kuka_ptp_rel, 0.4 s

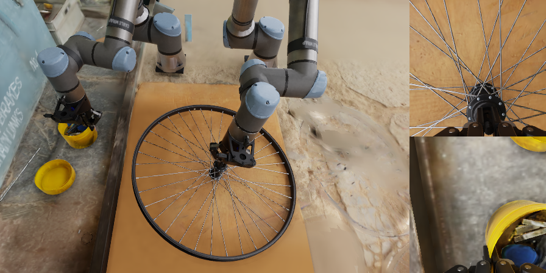R joints -102 -105 -115 -51 90 -12, 474 -460 71, 0 0 -100, 1 -100 0, 4. L joints -90 -114 -98 -57 77 -1, 615 35 115, 3 -23 -97, 0 -97 23, 12. Camera 1025 -19 831, -58 -1 -81, -6 100 3

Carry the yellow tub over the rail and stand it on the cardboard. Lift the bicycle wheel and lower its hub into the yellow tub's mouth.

R: PTP_REL {A1 0.55, A2 5.15, A3 3.98, A4 -9.16, A5 -0.02, A6 0.57}
R: GRIP(0.2)
L: PTP_REL {A1 -1.97, A2 2.39, A3 5.35, A4 -8.23, A5 5.24, A6 -1.81}
L: GRIP(0.1)
